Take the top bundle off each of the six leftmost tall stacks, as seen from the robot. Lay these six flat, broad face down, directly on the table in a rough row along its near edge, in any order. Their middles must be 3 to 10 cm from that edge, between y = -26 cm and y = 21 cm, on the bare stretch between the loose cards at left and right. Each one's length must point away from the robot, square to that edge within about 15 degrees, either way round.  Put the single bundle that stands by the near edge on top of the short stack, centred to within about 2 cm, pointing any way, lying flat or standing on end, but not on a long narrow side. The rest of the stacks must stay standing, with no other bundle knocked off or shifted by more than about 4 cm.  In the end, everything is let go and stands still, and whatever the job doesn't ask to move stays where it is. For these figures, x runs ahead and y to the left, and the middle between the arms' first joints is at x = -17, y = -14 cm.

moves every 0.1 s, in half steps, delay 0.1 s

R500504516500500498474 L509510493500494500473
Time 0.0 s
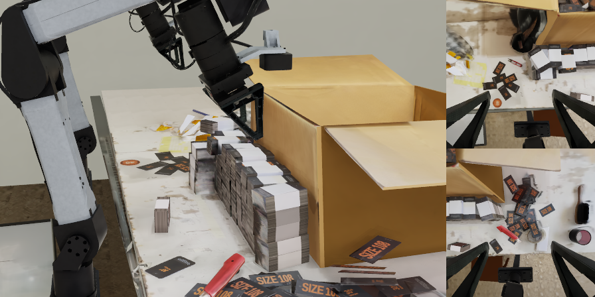C515 R512554474542590510521501402098 L473552647548587511520501402098

R500510532500500498474 L517520488498488502473
R500520570501502494486 L535540474496474502486
R503522594503504490500 L550552466496460502500
R504524620504510483500 L567572458494442503500
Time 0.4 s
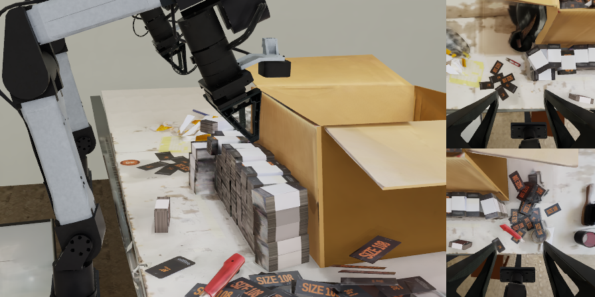C515 R511559485539591512527501404073 L477557642544589511525500403072

R512524630506516479500 L580584458494428503500
R519528637507520477500 L581582466496424500500
R525528636507524475500 L575574473498426498500
R531532641509526475500 L555550485499436494500
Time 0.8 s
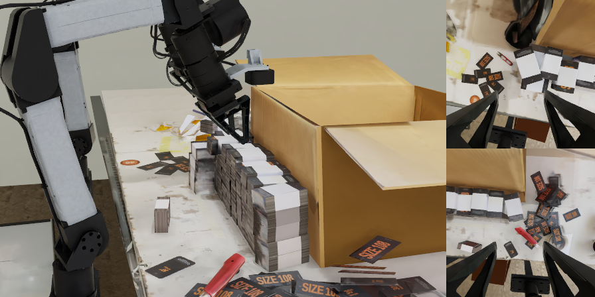C515 R508566509544589514530500405073 L490572632534592520549500413072

R532534645509524477500 L539534493501448494500
R530532645509524477500 L519514504501464494500
R530528645511522476500 L507502507503476496500
R528518652513522474500 L501496508503486496500
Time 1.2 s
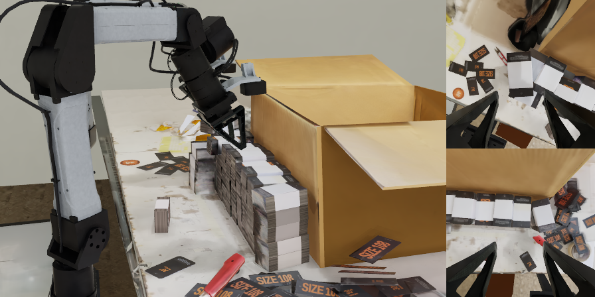C515 R508576533548587511527496404073 L494577630532591525565498424072

R529508656515520472500 L499496506504490500500
R528504646515518474500 L499496506504494500500
R524504634513516476500 L497496506504496502500
R522500598512516480500 L497498504
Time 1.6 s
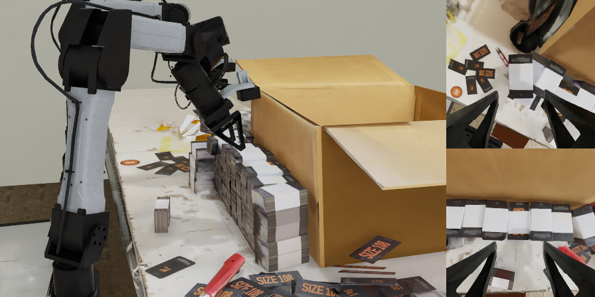C515 R510582558556582512524497403073 L495577631532591527567498426072

R519494572510514483500 L496498502
R516488534507512487500
R516482514507510489500
R513484505505508491500
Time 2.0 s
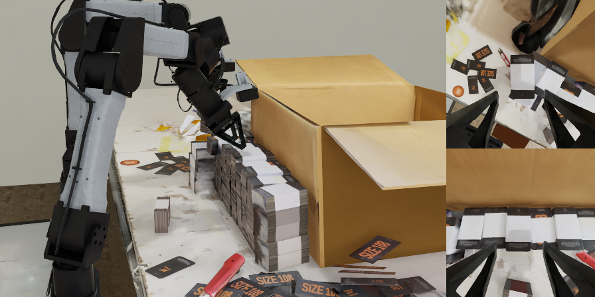C515 R511583566559580512521499402073 L494577631532591528567499426072

R510486503503506492500
R510486503503506492500
R510486503503506492500
R509488505503504494500
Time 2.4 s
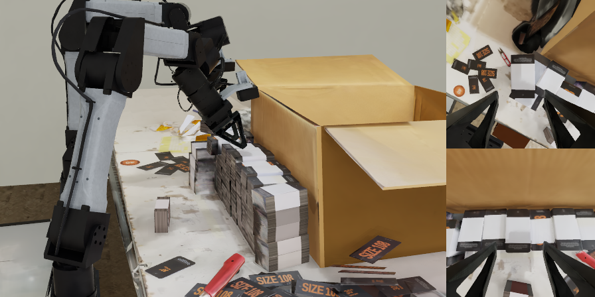C515 R511582566560579511520499402073 L494576631531591528567500426072

R505492505502502496500
R503496506
hold
R498506502
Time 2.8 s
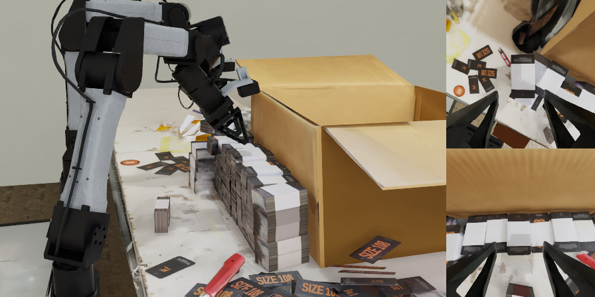C515 R512580567563577512518500402073 L494576631531591528567500426072

R498506498
R498504498
R498504498
R498504498
R498502498
hold
R500502498
R498502498
R502512498 L508510501
R504520500 L515520504
R506532501 L519536506
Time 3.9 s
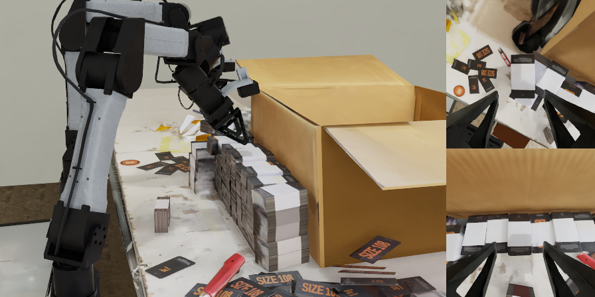C515 R512581567562577511518499402073 L495577631531591528568500426072

R510542503 L519550508
R513546507 L511558505
R517544508 L506560503
R515536508 L506550503
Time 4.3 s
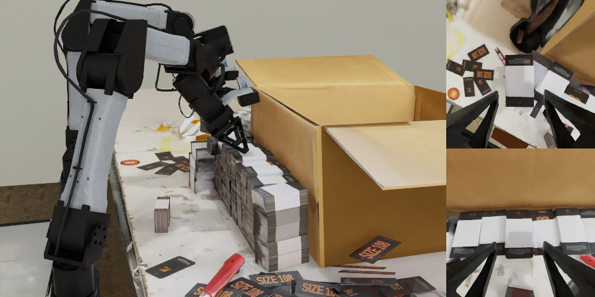C515 R512587568562578510518498402073 L496584631531591528567500426072

R515528506 L506540503
R513518505 L504526503
R512512501 L502518504
R510510499 L500514504
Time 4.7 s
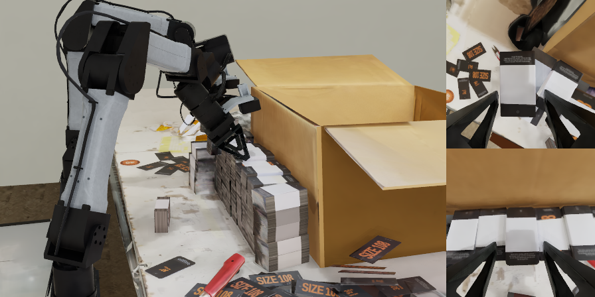C515 R513590569562577511518499402073 L497587631532590528567499426072

R510510497 L498514504
R508510497 L495514505
R507508495 L495514505
R508508497 L494512503
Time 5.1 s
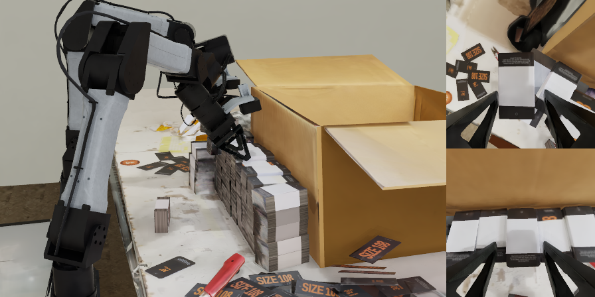C515 R514590569563577511518499402073 L497589632532590528567500426072

R504506500 L498506502
hold
R498504502
R498504500
